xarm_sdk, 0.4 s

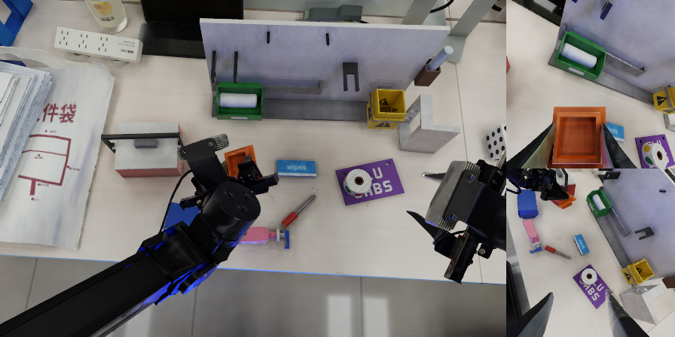R 306 -216 240, 46 60 -66, 88 -39 26, 53. L 380 46 123, 83 -12 -55, 17 -88 44, 43. Camera 162 13 759, 31 1 -95, 5 -100 1
right.set_servo_cartesian([306.0, -216.1, 240.5, 158.1, -44.9, 82.3])
right.set_gripper_position(513)
left.set_servo_cartesian([379.8, 46.4, 122.9, 141.1, -45.3, 40.7])
left.set_gripper_position(414)

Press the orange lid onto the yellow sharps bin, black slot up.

right.set_servo_cartesian([336.4, -144.7, 240.3, 144.5, -45.7, 123.4])
right.set_gripper_position(502)
left.set_servo_cartesian([346.1, -14.6, 178.4, 97.0, -32.7, 57.6])
left.set_gripper_position(304)
